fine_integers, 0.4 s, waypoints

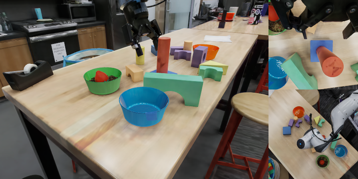R 533 16 97, -48 -3 -88, 5 -100 0, 88. Camera 152 423 262, 66 -58 -48, -66 -75 -1
53303,1646,9684,30270,758,-7731,8816

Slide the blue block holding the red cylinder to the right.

49773,1465,3068,30255,767,-7766,8816
